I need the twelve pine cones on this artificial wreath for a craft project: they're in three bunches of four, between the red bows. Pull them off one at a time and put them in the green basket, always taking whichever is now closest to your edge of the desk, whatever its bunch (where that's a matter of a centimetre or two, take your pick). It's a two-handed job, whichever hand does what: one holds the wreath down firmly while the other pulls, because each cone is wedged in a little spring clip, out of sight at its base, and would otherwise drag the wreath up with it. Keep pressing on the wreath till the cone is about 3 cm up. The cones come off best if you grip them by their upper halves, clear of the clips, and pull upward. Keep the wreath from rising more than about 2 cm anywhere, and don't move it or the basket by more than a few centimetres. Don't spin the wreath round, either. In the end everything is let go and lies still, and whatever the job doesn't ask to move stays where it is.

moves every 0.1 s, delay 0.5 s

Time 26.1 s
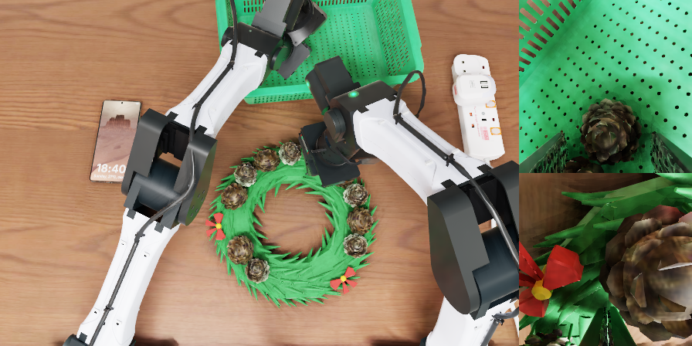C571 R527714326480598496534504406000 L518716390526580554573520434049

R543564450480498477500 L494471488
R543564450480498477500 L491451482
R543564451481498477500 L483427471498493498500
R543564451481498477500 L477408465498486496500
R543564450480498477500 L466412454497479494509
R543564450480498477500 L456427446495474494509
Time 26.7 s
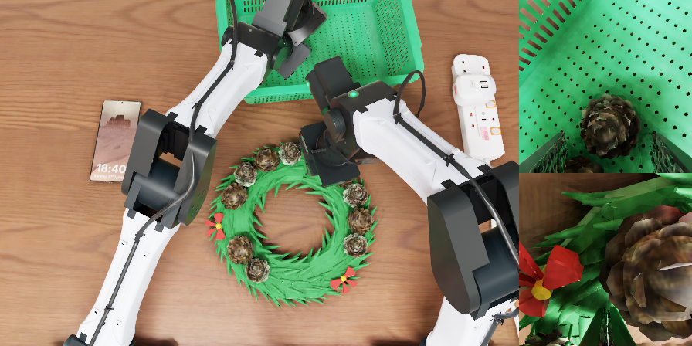C571 R527714326480598496534504406000 L517716389526581552573520434049

R543564451481498477500 L446455436490469494513
R543564451481498477500 L441475434488465494509
R543564450481498477500 L439487430486461494512
R543564450480498477500 L439491428486458494508
R543564450480498477500 L452492425487458494513
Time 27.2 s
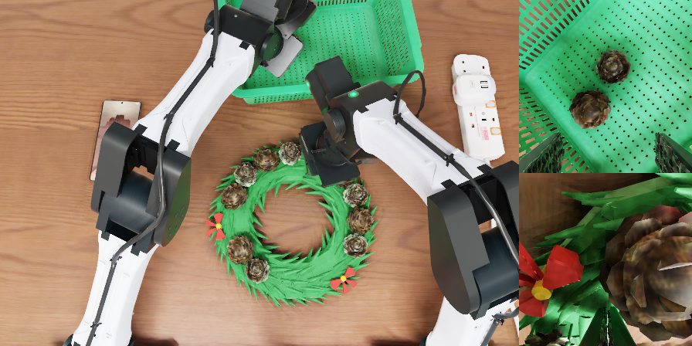C571 R527714326480598496534504406000 L509694376520585549581514443056

R543564451481498477500 L464494423488458493509
R543564450481498477500 L482497424489460494500
R543564450481498477500 L496500424489462494500
R543564450480498477500 L513503425489463494500
R543564450480498477500 L520505424488462495500
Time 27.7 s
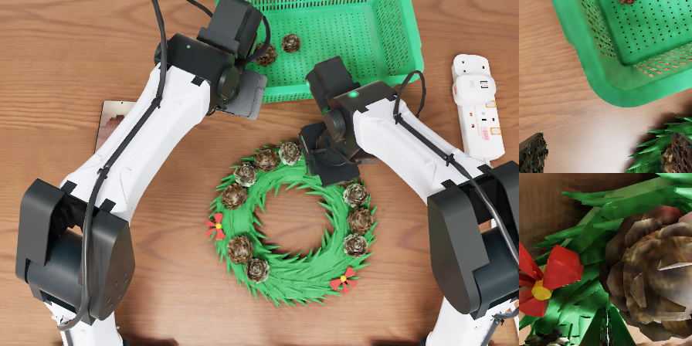C571 R527714326480598496534504406000 L490687347505594535598502480076

R543564451481498477500 L528508424489462495500
R543564451481498477500 L533510423489462494500
R543564450481498477500 L529514429490466495500
R543564450480498477500 L524518436491469495500
R543564450480498477500 L514524452493476497500
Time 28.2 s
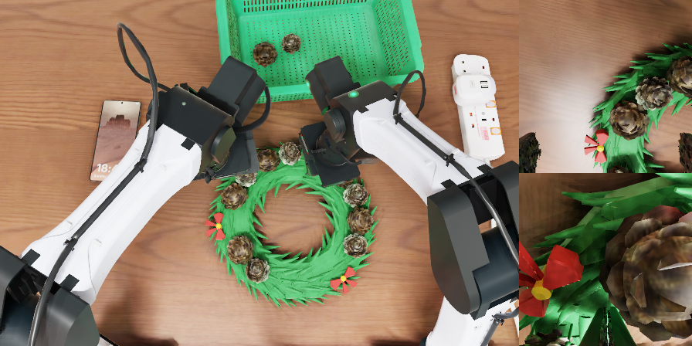C571 R527714326480598496534504406000 L488688317498599517597498524083

R543564451481498477500 L509528464495481497500
R543564451481498477500 L500532478496487498500
R543564450481498477500 L495536485496492500500
R543564450480498477500 L491530489497495502500
R543564450480498477500 L490525490497498503500
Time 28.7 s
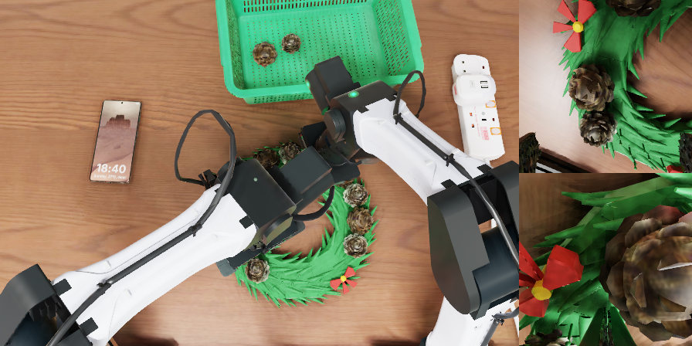C571 R527714326480598496534504406000 L503694290498600503583500555083

R543564451481498477500 L490516491497499502500
R543564451481498477500 L490510492497499502500
R543564451481498477500 L490507492497499502500
R543564450480498477500 L491507493497499502500
R543564450480498477500 L491507493497500502500
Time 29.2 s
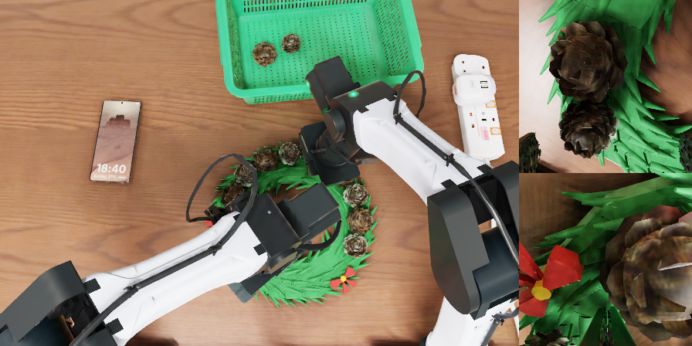C571 R527714326480598496534504406000 L507706285501600502575498566083

R543564451481498477500 L491507493497500502500
R543564451481498477500 L491506493497500502500
R543564450480498477500 L491506493498500502500
R543564450480498477500 L491506493498500502500
R543564450481498477500 L491506493497500502500
R543564451481498477500 L491506493497500502500
R543564450480498477500 L491506493497500502500
R543564450480498477500 L491506493498500502500
R543564451481498477500 L491506493498500502500
R543564451481498477500 L493505494
R543564450480498477500 L494503495
R543564450481498477500 L494503495
R543564451481498477500 L494503495
R543564450480498477500 L494503495
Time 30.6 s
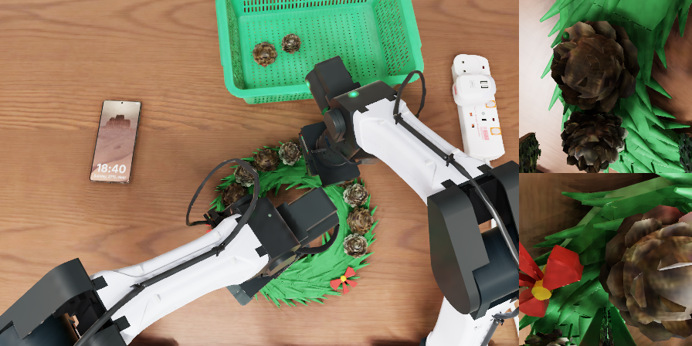C571 R527714326480598496534504406000 L506707284500600501575499566083

R543564450481498477500 L494503495
R543564451481498477500 L496502496
R543564450480498477500 L498500498
R543564450480498477500
R543564451481498477500
R543564451481498477500
R543564450481498477500 L500498500500500499460
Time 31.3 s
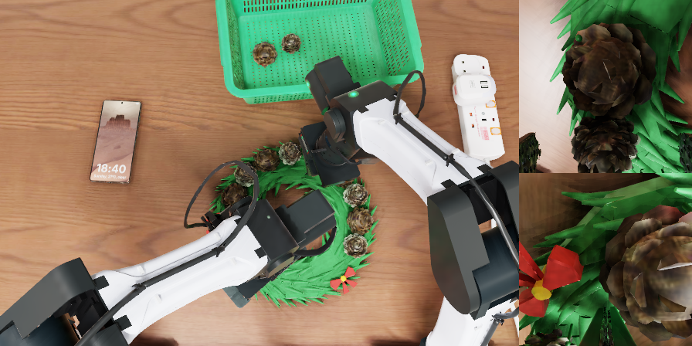C571 R527714326480598496534504406000 L505708283499600500575501566083

R543564450480498477500 L500498500500500499460
R543564450480498477500 L500498500500500499460
R543564451481498477500 L500498500500500499460
R543564451481498477500 L500498500500500499468
R543564450480498477500 L500498500500500499469
R543564450480498477500 L500498499500500499470
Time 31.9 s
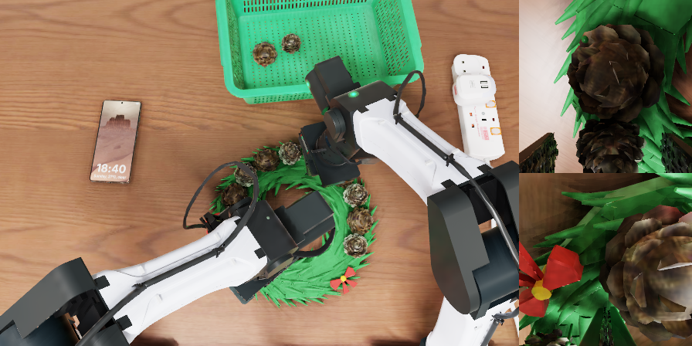C571 R527714326480598496534504406000 L504709283498600500575501566043

R543564451481498477500 L500498499500500499470
R543564451481498477500 L502495501501500498490
R543564450480498477500 L504493502
R543564450481498477500 L504488502502500497490
R543564450481498477500 L505483503502500497490
R543564450480498477500 L506476504502500496490
R543564450480498477500 L506470504502500496490
R543564450481498477500 L506459504503501496490
R543564451481498477500 L509452506504502496490
R543564450480498477500 L503451518506507497490
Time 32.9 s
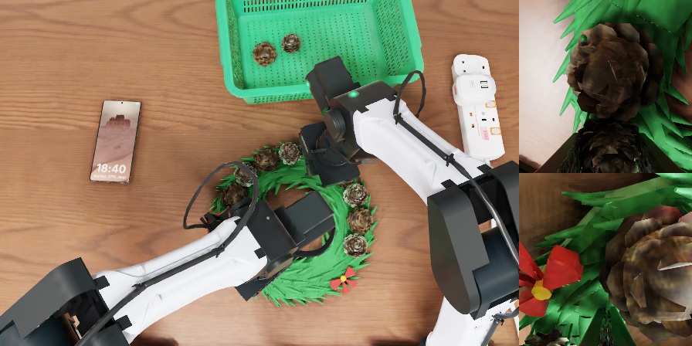C571 R527714326480598496534504406000 L505709283499600500575501566031

R543564450481498477500 L496452529507512498490
R543564451481498477500 L480461549510521501490
R543564450481498477500 L467469567513529504490
R543564450480498477500 L456479578516539508490
R543564450481498477500 L452484581517547512490
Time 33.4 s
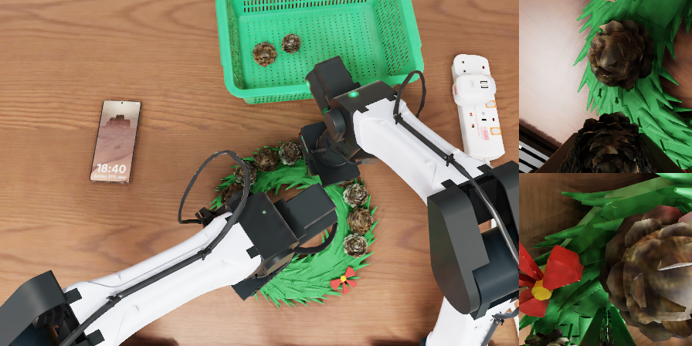C571 R527714326480598496534504406000 L504698282498600499575502566031

R543564451481498477500 L458487585518553515490
R543564450480498477500 L464488589519556517490
R543564450480498477500 L478491590518557520490
R543564451481498477500 L488494588516557522490
R543564451481498477500 L507494585516557522490
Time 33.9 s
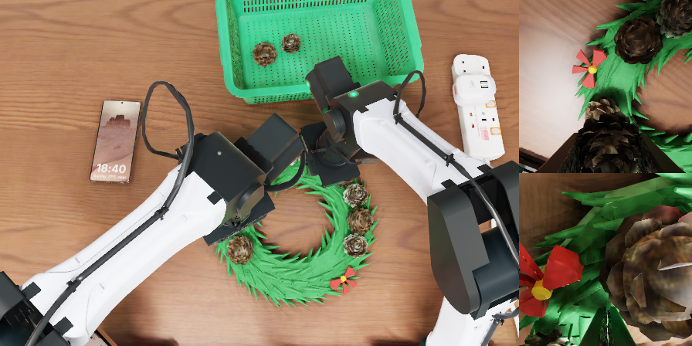C571 R527714326480598496534504406000 L492688302497599510588498547031

R543564451481498477500 L519493583516556522490
R543564450481498477500 L533494580516555522490
R543564450481498477500 L541496578517554521490
R543564450480498477500 L546504576516551520490
R543564450480498477500 L549512573515550519490
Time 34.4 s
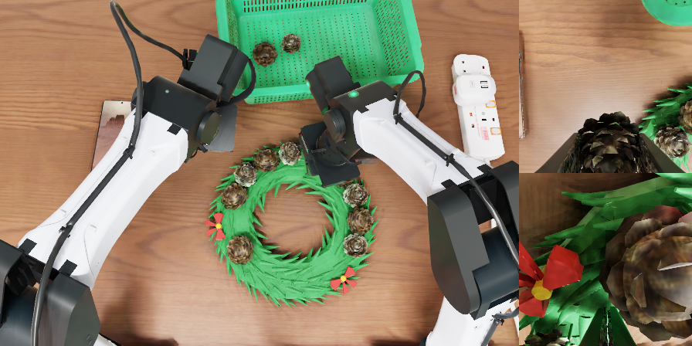C571 R527714326480598496534504406000 L483686341498592540598510481031

R543564451481498477500 L548528568514546517490
R543564451481498477500 L545541563513543515490
R543564450481498477500 L535552549510536512490
R543564450480498477500 L526556539509530510490
R543564450480498477500 L516548528506520506490
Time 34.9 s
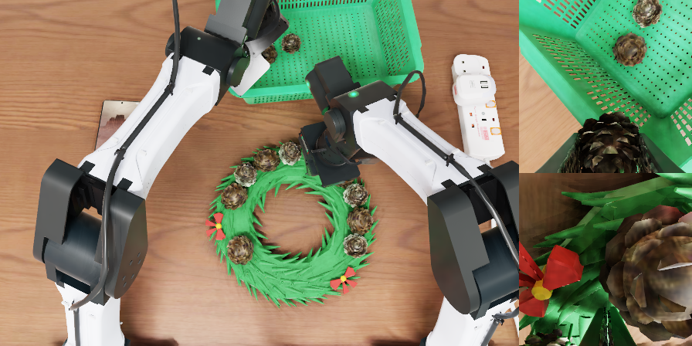C571 R527714326480598496534504406000 L497687370508582557568537436031

R543564451481498477500 L510538524504512504490
R543564451481498477500 L506523520503506501490
R543564450481498477500 L503520516502504501490
R543564450480498477500 L500516510
R543564450480498477500 L499509508
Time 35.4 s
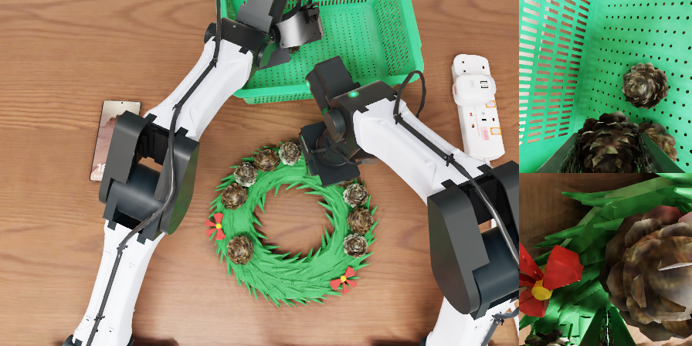C571 R527714326480598496534504406000 L511707390523577560527554420031

R543564451481498477500 L498508507
R543564451481498477500 L498508507
R543564450481498477500 L497508507
R543564450480498477500 L497508507
R543564450481498477500 L498508507
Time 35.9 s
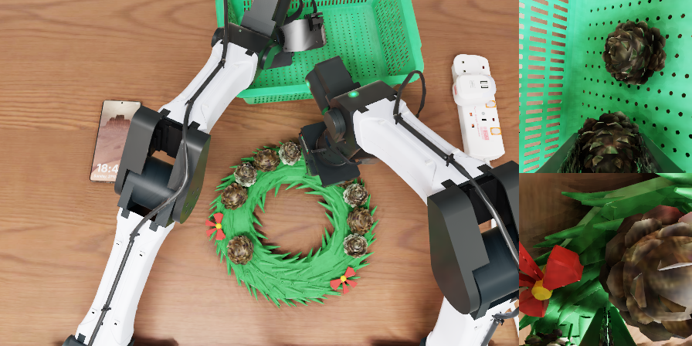C571 R527714326480598496534504406000 L514714395526576560521556420031

R543564451481498477500 L498508507
R543564450481498477500 L498508507
R543564450481498477500 L497507507
R543564450480498477500 L497508507
R543564450480498477500 L497507505
R543564451481498477500 L496506505
R543564451481498477500 L496506505
R543564450481498477500 L496506505
R543564450481498477500 L496506505
R543564450481498477500 L496506505
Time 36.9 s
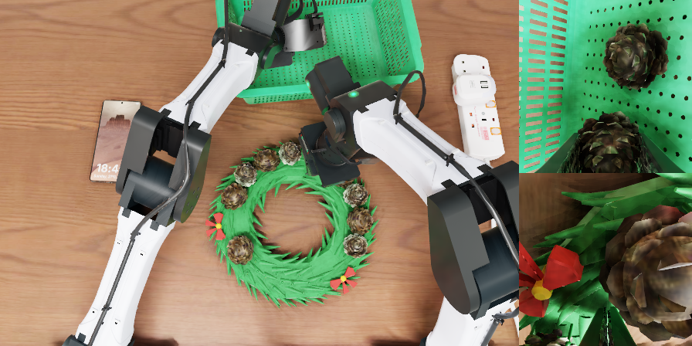C571 R527714326480598496534504406000 L514715396527575560520557420031

R543564450481498477500 L496506505
R543564450480498477500 L496506505
R543564450480498477500 L496506505
R543564451481498477500 L496506503
R543564451481498477500 L497505502
R543564450481498477500 L498505501
R543564450481498477500 L498505501
R543564450480498477500 L498504500
R543564450480498477500 L498504500500499500520
R543564451481498477500 L498505500500499500520
R543564451481498477500 L498505500499499500517
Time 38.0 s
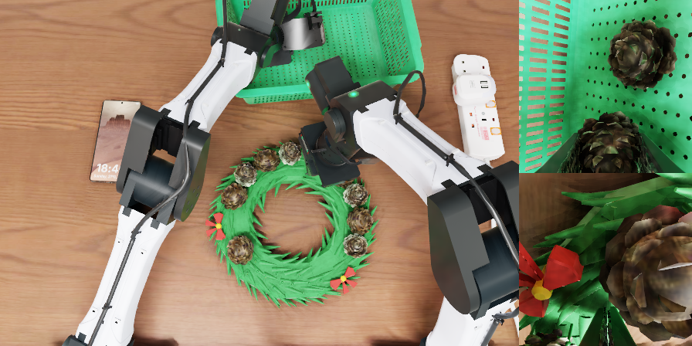C571 R527714326480598496534504406000 L514715397527575560520557420031

R543564450481498477500 L496509496497499501500
R543564450481498477500 L496509496497499501500
R543564450481498477500 L496509496497500502500
R543564450480498477500 L495503493497500502500
R543564450480498477500 L494497491497499501500
R543564451481498477500 L491479483497499501500
R543564451481498477500 L488461476496499501500
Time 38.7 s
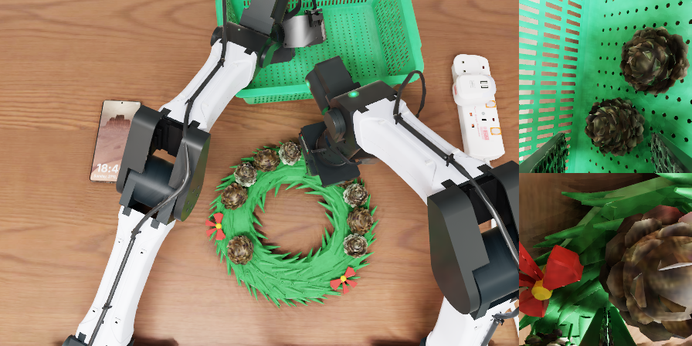C571 R527714326480598496534504406000 L514714398528573562520559422049

R543564450480498477500 L483436466495492499500
R543564450481498477500 L482408464497485496500
R543564451481498477500 L476402453496476493509
R543564450481498477500 L472413443495470492509
R543564450481498477500 L466444431490464491512
R543564450480498477500 L464468424487460492509
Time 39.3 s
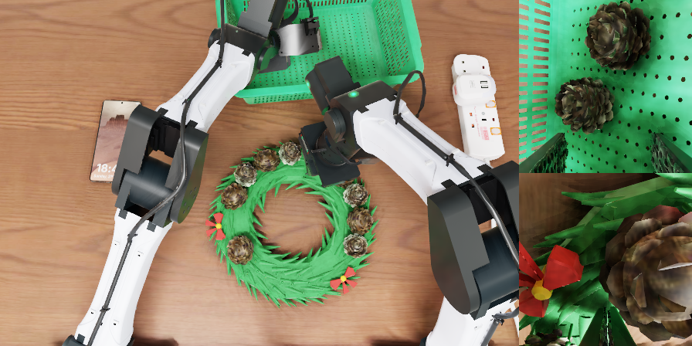C571 R527714326480598496534504406000 L511715391525579556519552417049

R543564450480498477500 L466484419484457491513
R543564451481498477500 L469488418485455491509
R543564451481498477500 L479488416486453491512
R543564450481498477500 L486489414486453491509
R543564450481498477500 L498492413487453491500
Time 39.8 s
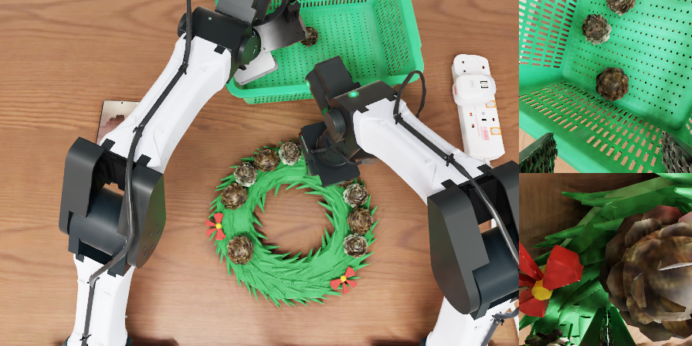C571 R527714326480598496534504406000 L499689369513586549546539420064

R543564450480498477500 L504497413487454492500
R543564450481498477500 L512502414488456492500
R543564451481498477500 L516505415488458492500
R543564450480498477500 L516511423490464493500
R543564450481498477500 L514515432491469494500
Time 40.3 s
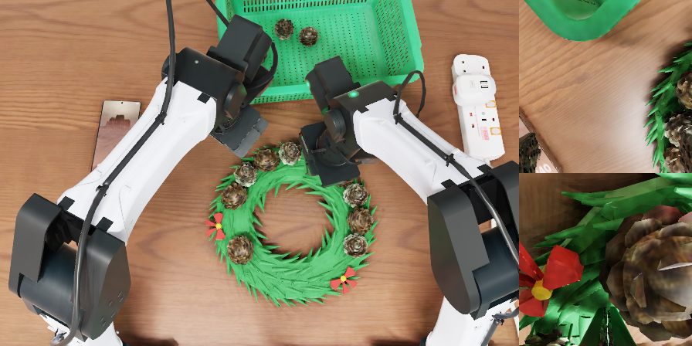C571 R527714326480598496534504406000 L489689334498597524583515447083

R543564450481498477500 L508522448494476496500
R543564450480498477500 L506526464497481496500
R543564450480498477500 L501529477498488497500
R543564451481498477500 L498530485499492499500
R543564451481498477500 L497523490500496500500
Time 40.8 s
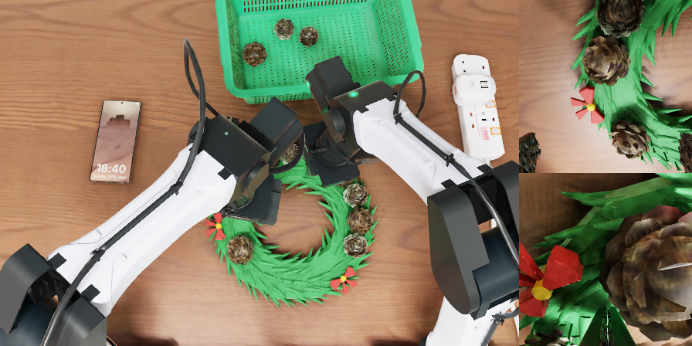C571 R527714326480598496534504406000 L495693302497600504599504487083

R543564450481498477500 L496518490
R543564450481498477500 L495512491
R543564450480498477500 L495507491
R543564450480498477500 L496504492
R543564451481498477500 L496504493
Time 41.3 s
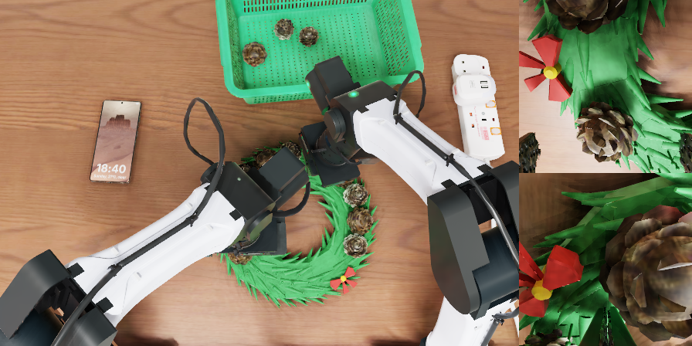C571 R527714326480598496534504406000 L498705293501600501600499505083

R543564451481498477500 L496504493
R543564450481498477500 L496504492
R543564450480498477500 L496504492
R543564450481498477500 L496504492
R543564451481498477500 L496503493
R543564450481498477500 L496503493
R543564450481498477500 L497502494
R543564450481498477500 L498501495
R543564450480498477500 L498501495
R543564450481498477500 L498501496
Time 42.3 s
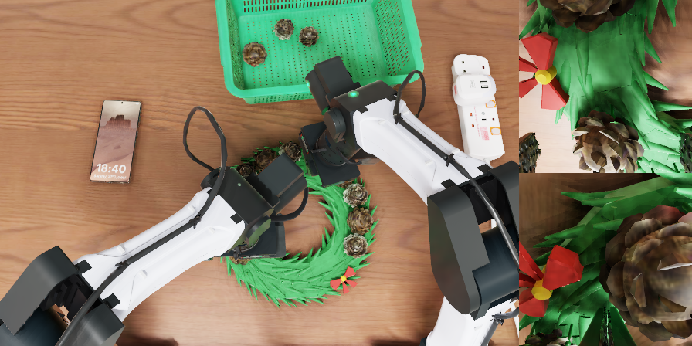C571 R527714326480598496534504406000 L498709292500600500600500506083

R543564451481498477500 L498501496
R543564450481498477500 L498501496
R543564450481498477500 L498501496
R543564450481498477500 L498501496
R543564450480498477500 L499500496
R543564450480498477500 L499499498
R543564450481498477500
R543564451481498477500
R543564451481498477500
R543564450480498477500
R543564450481498477500
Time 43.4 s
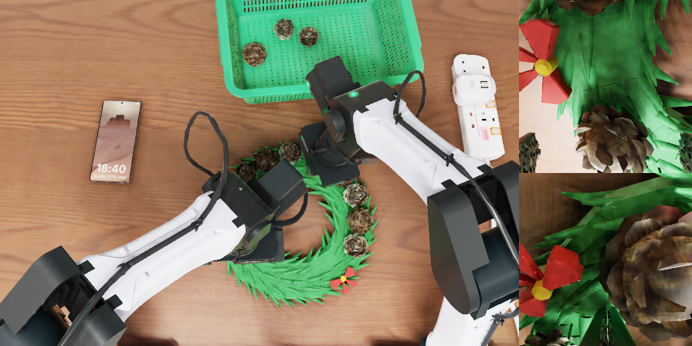C571 R527714326480598496534504406000 L497709291499600499600501506083

R543564451481498477500 L500498500
R543564450481498477500 L501498500
R543564450481498477500 L501498500501500499460
R543564450481498477500 L501497501501500499460
R543564450480498477500 L501497501501500499460
R543564450480498477500 L501497501501500499460
R543564451481498477500 L500497501501500499463
R543564451481498477500 L501497501501500499463
R543564450481498477500 L500497501501500499463
R543564450481498477500 L502495502501500498490
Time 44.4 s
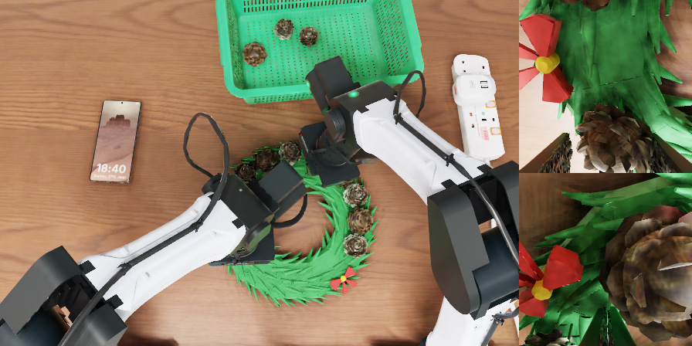C571 R527714326480598496534504406000 L497710290499600499600501506041

R543564450480498477500 L504492504502500497490
R543564450480498477500 L504487504503500497490
R543564450481498477500 L504482505503500497490
R543564451481498477500 L505476505503500497490
R543564451481498477500 L506470506503500496490
R543564450481498477500 L506459506503500496490
R543564450481498477500 L508454508504500496490
R543564450480498477500 L506450519506499495490
R543564450481498477500 L504450529508498494490
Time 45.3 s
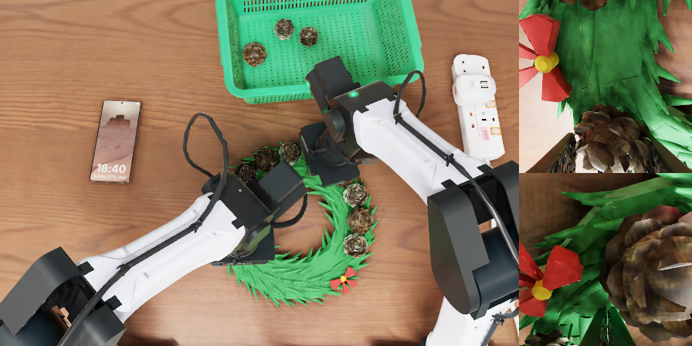C571 R527714326479598496534504406000 L497709290499600499600501506037

R543564451481498477500 L497458552510498493490
R543564450481498477500 L490467571512498492490
R543564450481498477500 L485479584513499493490
R543564450481498477500 L485490587513501494490
R543564450480498477500 L493495589514502494490
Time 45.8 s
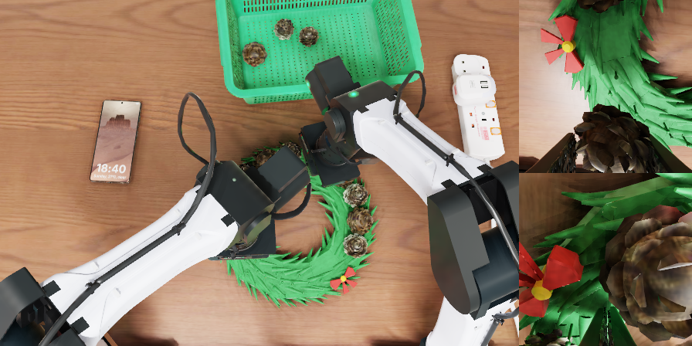C571 R527714326479598496534504406000 L497695291500600500600500507037

R543564450481498477500 L499495589514502493490
R543564451481498477500 L511495589515501492490
R543564451481498477500 L517496589515500492490
R543564450481498477500 L527497585515499492490
R543564450480498477500 L533498583515498492490
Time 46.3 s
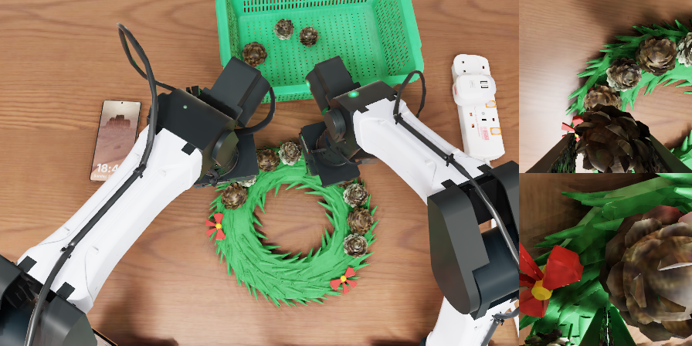C571 R527714326479598496534504406000 L492685321510598518598487516037

R543564450480498477500 L537506580514496492490
R543564451481498477500 L538515579513495492490
R543564451481498477500 L534534570511495493490
R543564451481498477500 L531549563510495494490
R543564450481498477500 L523558546507496496490
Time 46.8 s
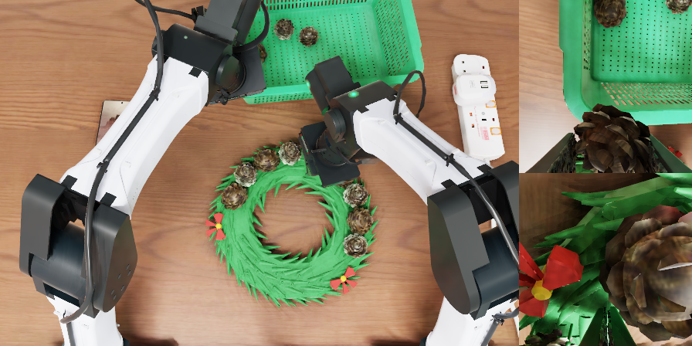C571 R527714326479598496534504406000 L500685361521588542595471513037

R543564450481498477500 L517561535506497497490
R543564450480498477500 L510551526503498499490
R543564450480498477500 L507542521
R543564450481498477500 L505528517
R543564451481498477500 L504517515503499500490
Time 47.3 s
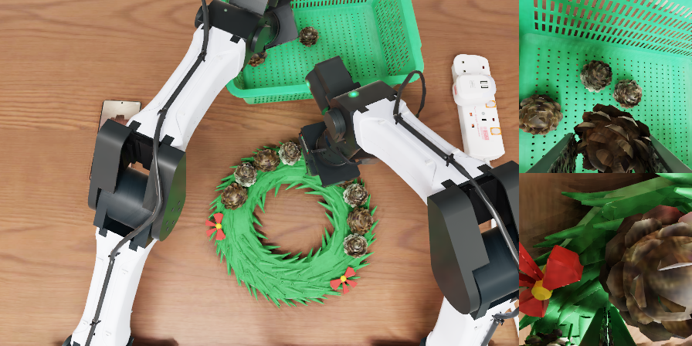C571 R527714326479598496534504406000 L513696387528578557591459512037

R543564450481498477500 L502509511
R543564450481498477500 L502505509
R543564450480498477500 L501503507
R543564450480498477500 L501502507
R543564451481498477500 L501503507
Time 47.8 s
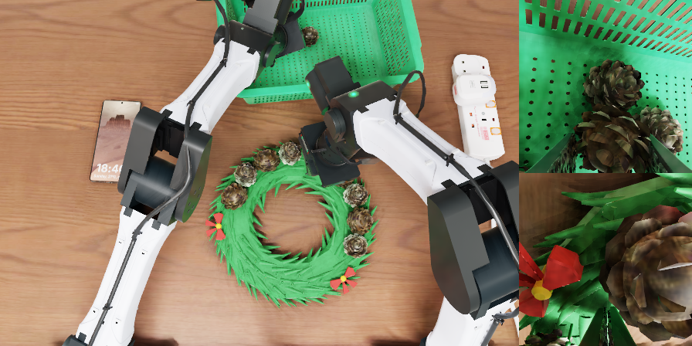C571 R527714326479598496534504406000 L517715396528576558589457512037

R543564451481498477500 L501503507
R543564450481498477500 L501503507
R543564450481498477500 L501503507
R543564450481498477500 L500504507
R543564450480498477500 L500504504
R543564450480498477500 L500503504
R543564451481498477500 L500502504
R543564451481498477500 L500502504
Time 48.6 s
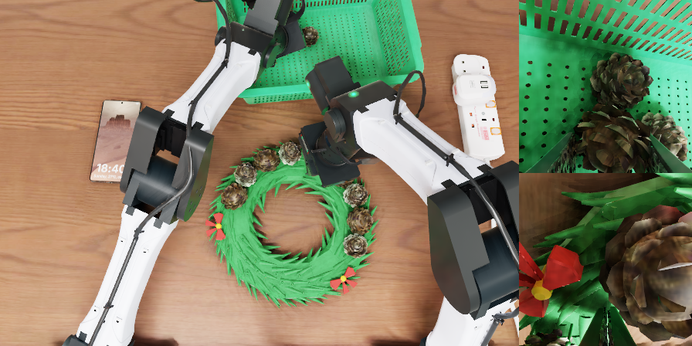C571 R527714326479598496534504406000 L517716397529575559589456512037

R543564450481498477500 L500502504
R543564450481498477500 L500502504
R543564450481498477500 L500502504
R543564450480498477500 L500502504
R543564450480498477500 L500502503
R543564451481498477500 L500502502
R543564451481498477500 L500502501
R543564451481498477500
R543564450481498477500
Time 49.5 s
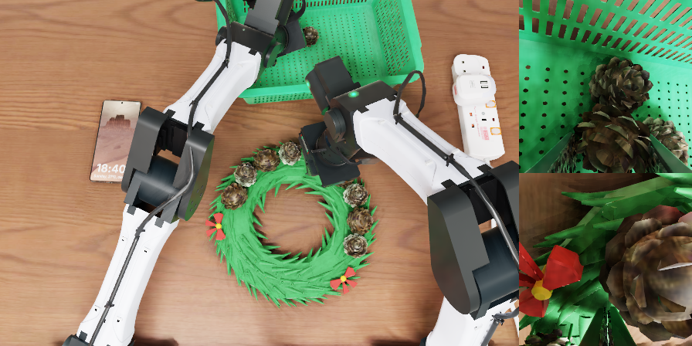C571 R527714326479598496534504406000 L517716397528575560589457512037

R543564450480498477500 L500501500500500500514
R543564450480498477500 L500501500500500500513
R543564451481498477500 L500501500500500500511
R543564451481498477500
R543564450481498477500
R543564450481498477500
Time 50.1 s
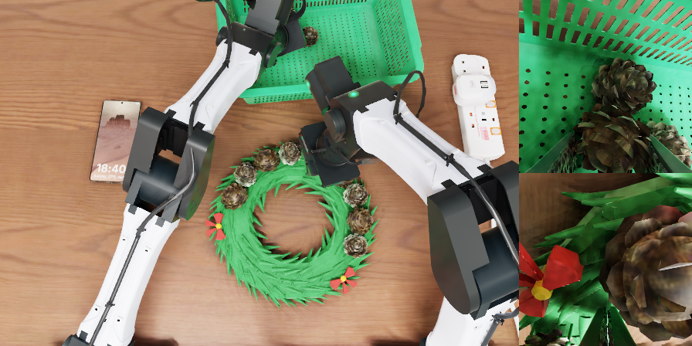C571 R527714326479598496534504406000 L517716398528575560589457512038

R532546463486498483500 L499496498
R520528476492498489500 L498491496
R509511488497499495500 L495476489
R498497499501499500500 L492460483
R499495497 L489435473502509504500
R500490497 L488410467506518507500
R500476498 L490405454511531511500
R498461502 L493414441512541514500
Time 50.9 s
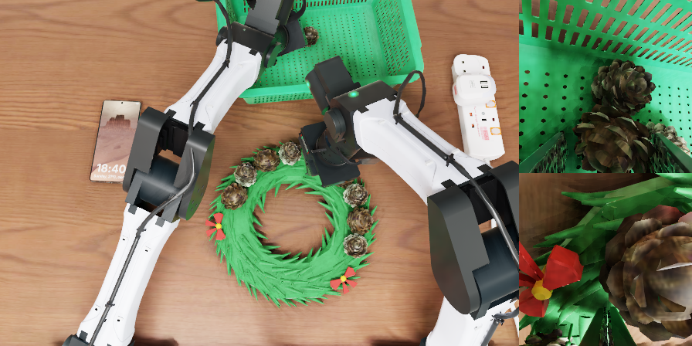C571 R527714326479598496534504406000 L517717397528575560589457512049

R500448499503495502500 L494442430511547518500
R501439496504491504500 L496464426510550520500
R508448482502484507523 L498483425510551521484
R514462470501478510523 L501489425510552521484
R520478456498472511538 L503490426511553520475
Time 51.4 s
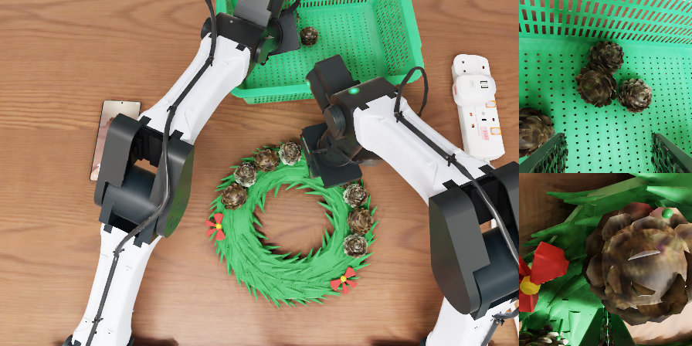C571 R528712323481598492534499406000 L513697385530577557594466497049

R523488446495468512524 L503489427512553520482
R520494447495470511531 L502490429512553519475
R517496453497472511521 L501492429512553519483
R513496461499477509526 L499495429511553518500
R512497467500482507517 L498497428511552518500
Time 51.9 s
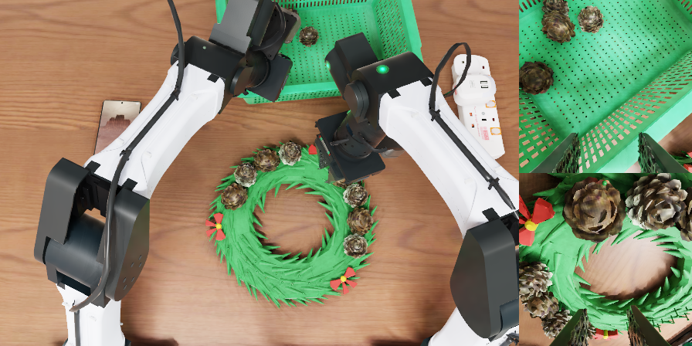C571 R532694317479597485545496411030 L510688358538582543582492443029

R508498475501487505508 L496499427511552518500
R506498481501491504500 L495501426511551519500
R503499487501493503500 L493504427511548518500
R502499490501495502500 L492507428511545517500
R502500491500496502500 L489511436509537515500
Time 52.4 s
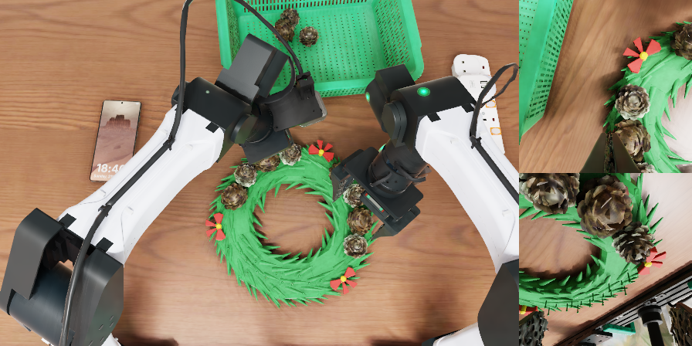C571 R541692299475592469569494427080 L512688331538589526531515406000

R501500491500497502500 L488514445507531513500
R501500491 L488517459505522510500
R501500491 L488519469504517508500
R501500491 L489515481503511505500
R501500491 L490511488502507503500
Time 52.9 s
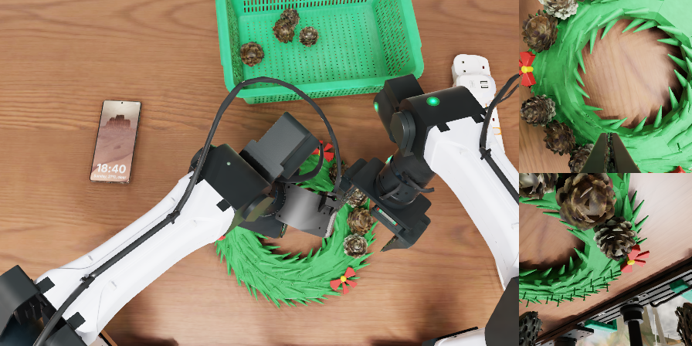C571 R543691295475591468574497433084 L513690302529595515466525409000

R501500492 L492505492501505501500
R501499492 L492502493501503500500
R501499492 L493500493
R501499492 L493500493
R501499492 L493499493
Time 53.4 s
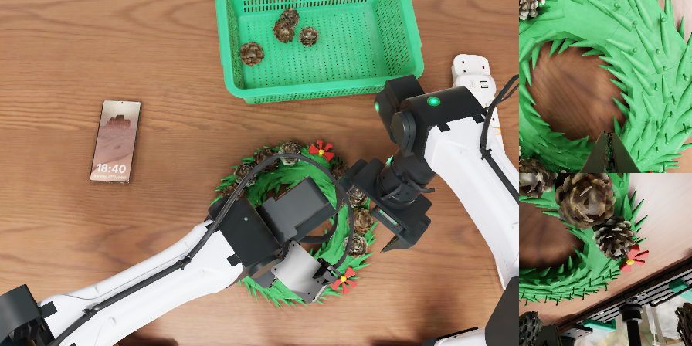C571 R543691295475591468574497433084 L512697289521597514441524423000

R501500492 L493499493
R501500494 L493499493
R500500496 L493499493
R500500497 L493499493
R500500497 L495498494
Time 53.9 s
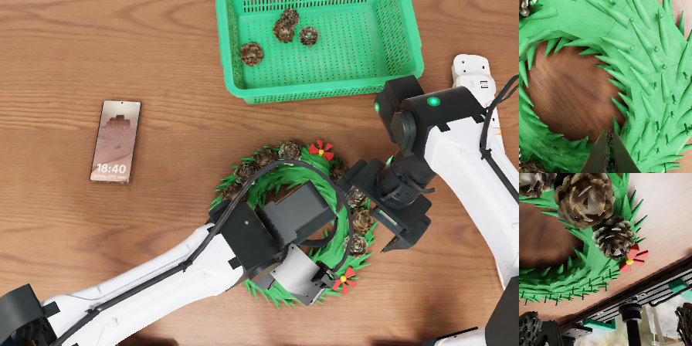C571 R543691295475591467575497433084 L512699289520597515440524424000

R500500497 L498499496
R500500497 L499501497
R500500497 L499501497
L499501497
L499501497
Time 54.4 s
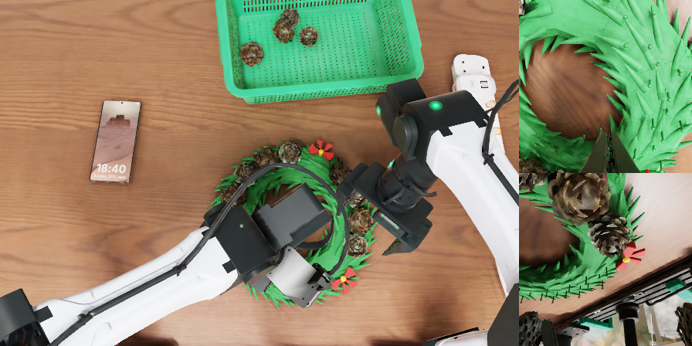C571 R543691294474591467575498434084 L510698289520597515439525425000

L499501497
L499501497
L499501497
L499501497
L500500498
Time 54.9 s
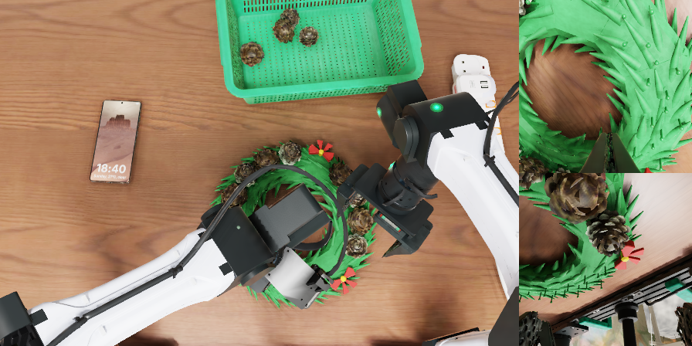C571 R543691293474591467576498435084 L510698288521597516439525425000

hold
hold
hold
L499504496
L498509494
R500505500 L497523493
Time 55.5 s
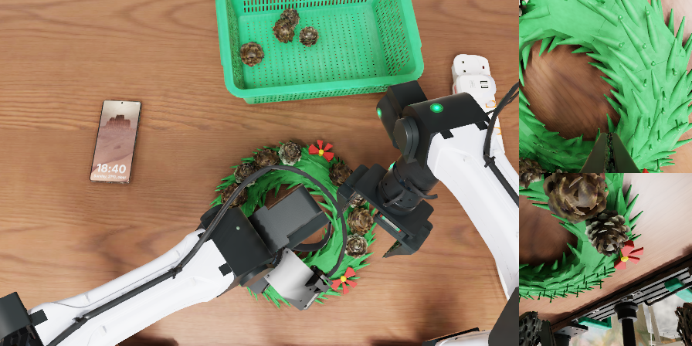C571 R543691293474591467576498435084 L510698288521597515439525425000

R500509499 L498533495
R500521500 L497537496
R500530501 L497537497
R500533499 L497531498498499503500
R500532498 L496525498497499503500
R501526499497501499500 L490523494496498506500
R501519499497501499500 L482527489493498509500
